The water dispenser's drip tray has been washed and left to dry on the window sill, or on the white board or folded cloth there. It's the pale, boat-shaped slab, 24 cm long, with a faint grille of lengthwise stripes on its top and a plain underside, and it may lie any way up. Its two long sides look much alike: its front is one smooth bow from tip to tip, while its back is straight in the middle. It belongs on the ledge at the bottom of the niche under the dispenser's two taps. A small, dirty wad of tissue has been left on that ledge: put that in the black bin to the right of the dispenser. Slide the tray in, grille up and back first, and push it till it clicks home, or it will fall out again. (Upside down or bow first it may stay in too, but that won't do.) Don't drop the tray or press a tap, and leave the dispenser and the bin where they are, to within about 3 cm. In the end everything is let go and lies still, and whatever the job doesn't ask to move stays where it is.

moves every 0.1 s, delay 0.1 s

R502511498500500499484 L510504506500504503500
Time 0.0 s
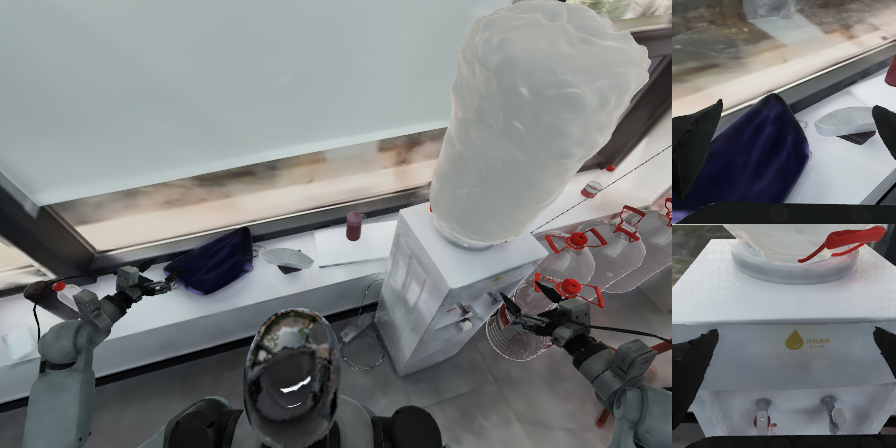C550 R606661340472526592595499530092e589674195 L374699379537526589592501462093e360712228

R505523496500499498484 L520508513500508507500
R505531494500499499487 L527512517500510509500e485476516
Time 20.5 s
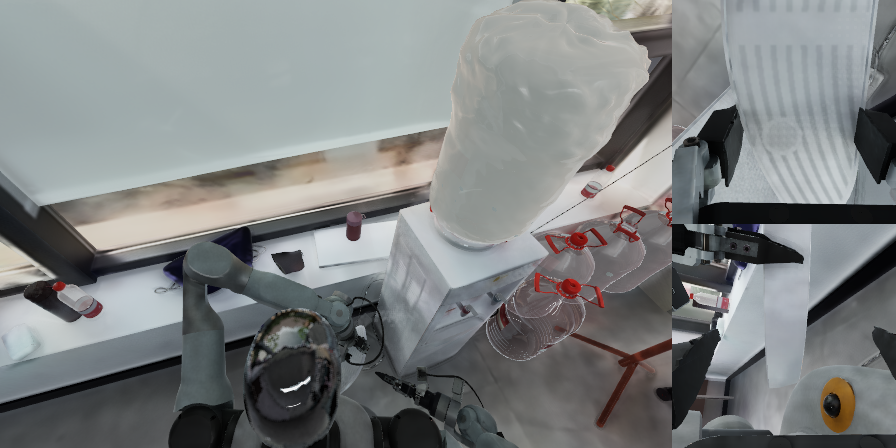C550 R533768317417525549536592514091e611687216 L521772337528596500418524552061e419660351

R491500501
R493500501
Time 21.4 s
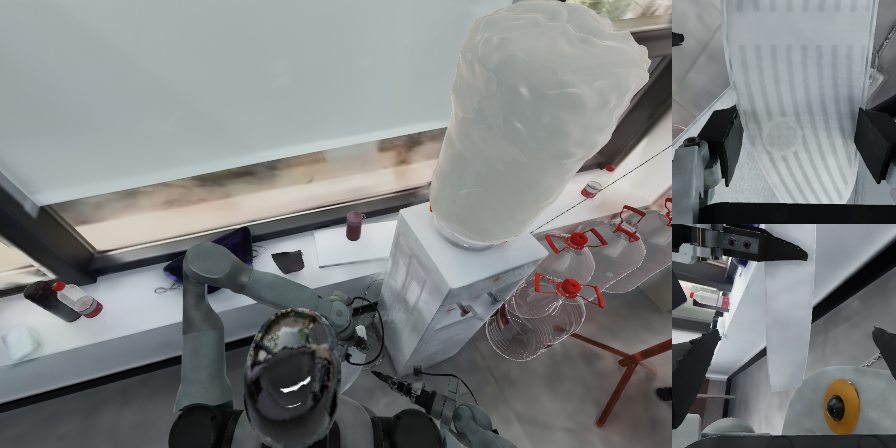C550 R531768318416525549536592514091e612687217 L521772337528596500418524552061e419660351

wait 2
R491502504
R482505507
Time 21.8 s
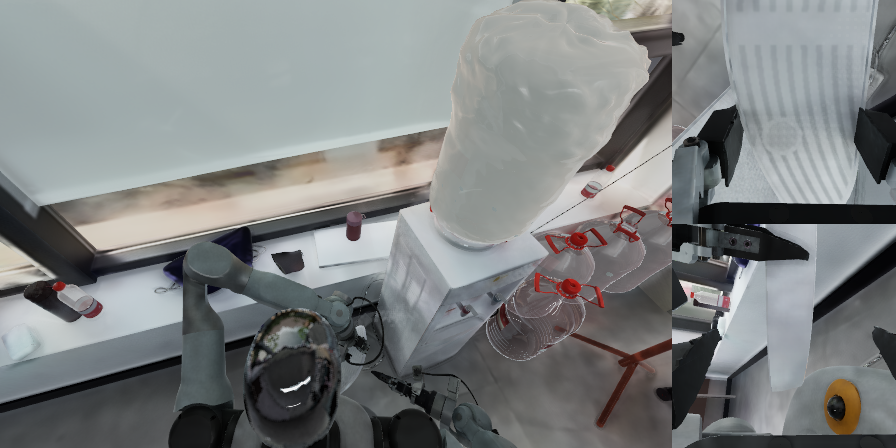C550 R530768318417525549536592513091e612688218 L521772337528596500418524552061e419660351

R478504508
R480503507
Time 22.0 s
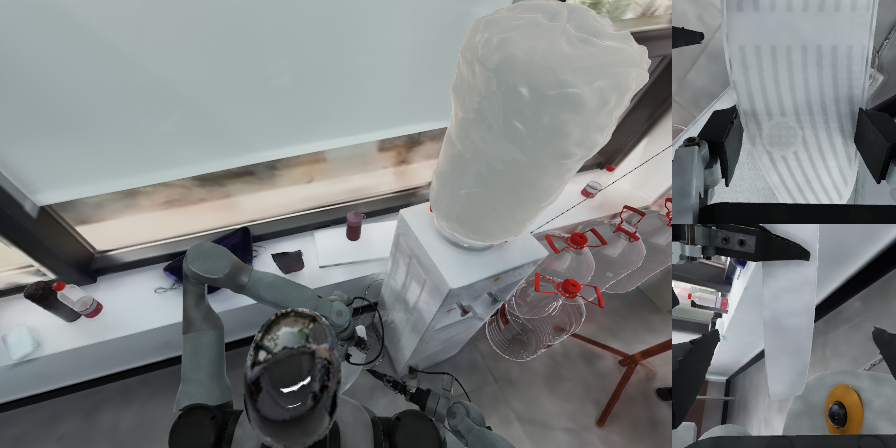C550 R526769320417525549536592513091e614689220 L521772337528596500418524552061e419660351

R484503506
R490501503
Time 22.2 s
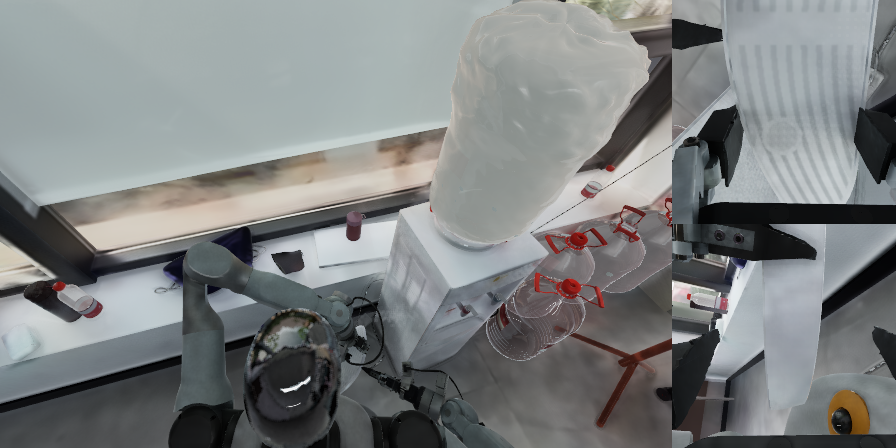C550 R523770322417525549536592513091e615691223 L521772337528596500418524552061e419660351

R493501503
R493502505
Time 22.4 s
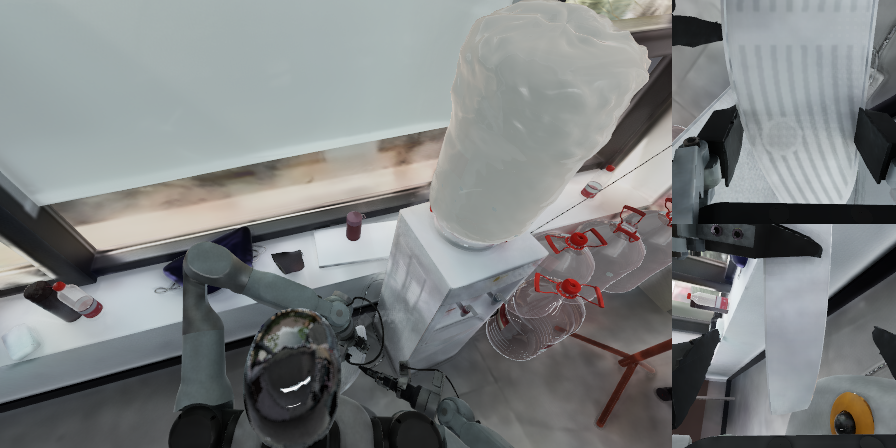C550 R521771322416525549536593513091e616692225 L521772337528596500418524552061e419660351

R492502504
R493502503
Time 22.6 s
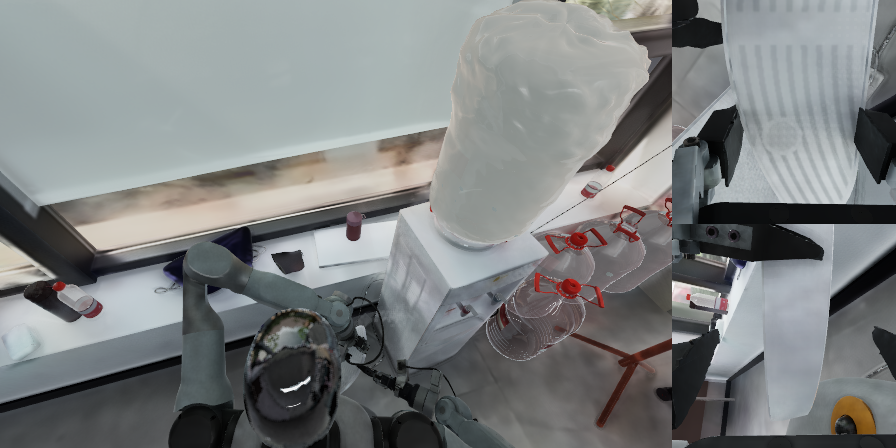C550 R519771323416525549536592513091e617693227 L521772337528596500418524552061e419660351

R494501503
R495501503
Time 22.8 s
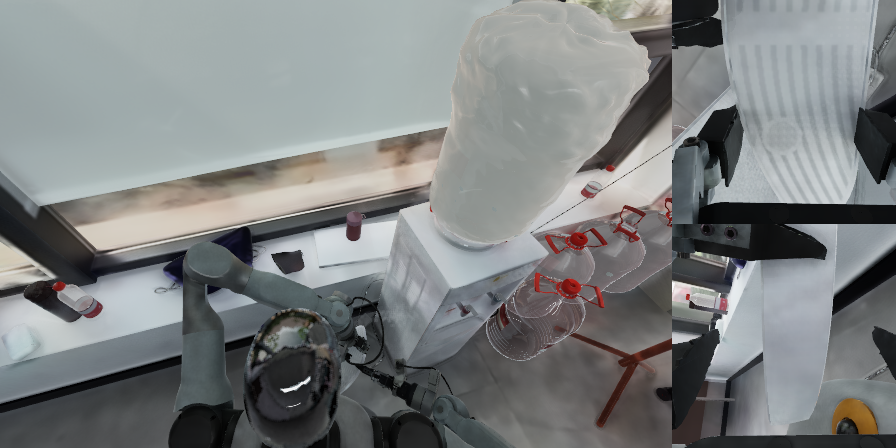C550 R518771324416525549536593513091e618693229 L521772337528596500418524552061e419660351

R494501503
R495501503
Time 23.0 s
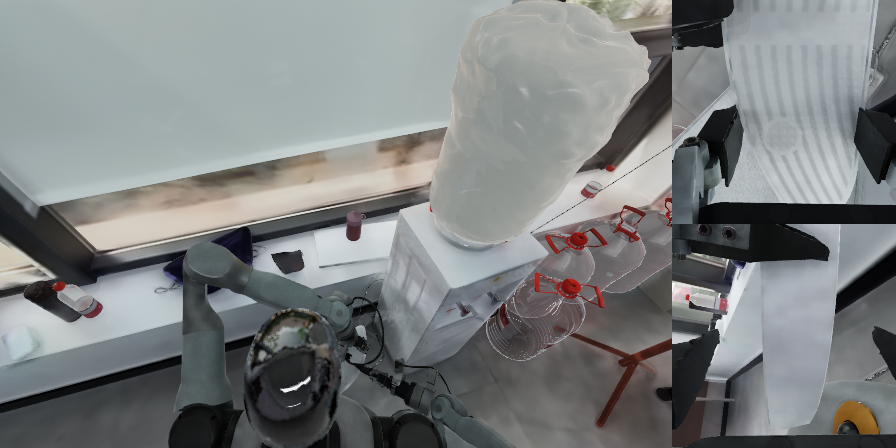C550 R517772324416525549536593513091e619694230 L521772337528596500418524552061e419660351

R498500501500500501460
R500500500500501501460
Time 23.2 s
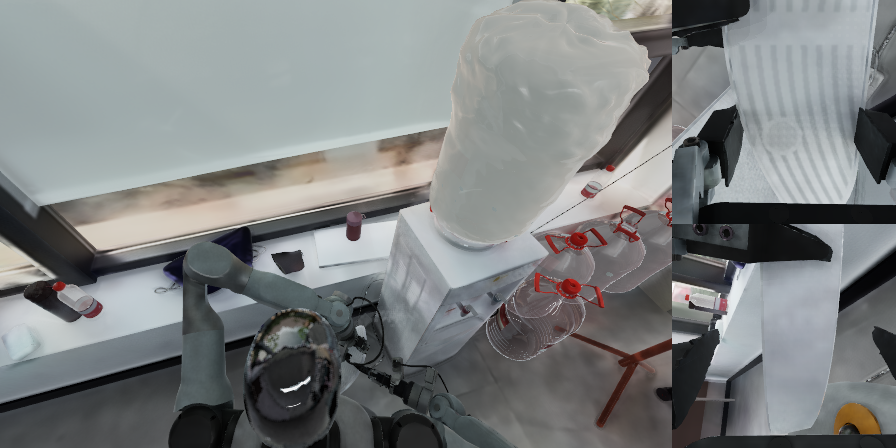C550 R516772325416525549535593513087e619694231 L521772337528596500418524552061e419660351

R501501500500501500460
R501501501500500500460
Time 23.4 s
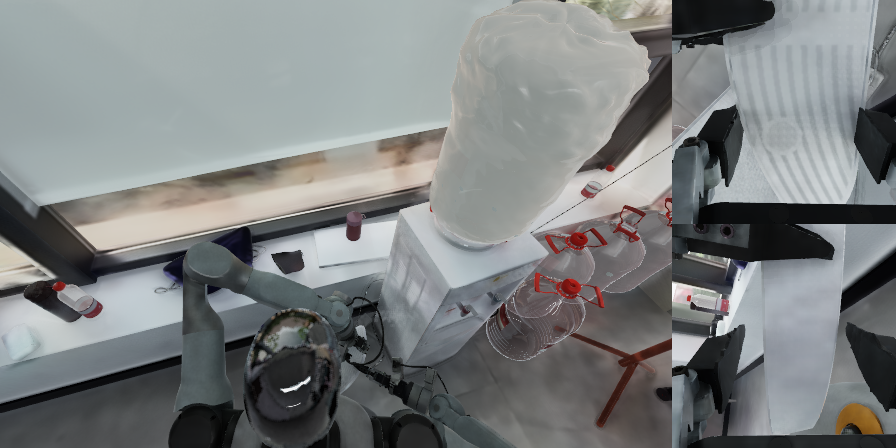C550 R516772325416524549535593513057e619695231 L521772337528596500418524552061e419660351

R501500500500500500460
R500500500500500500461
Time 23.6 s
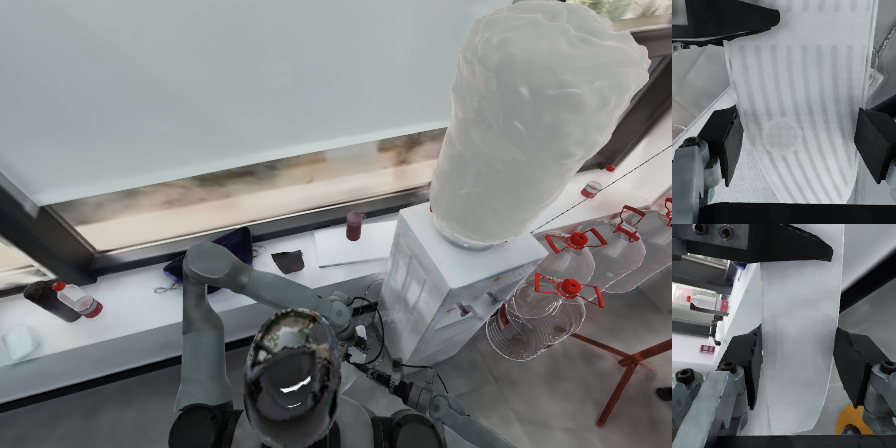C550 R516772325416524549535593513038e619695231 L521772337528596500418524552061e419660351

R500500500500500500465
R500500500500500500465
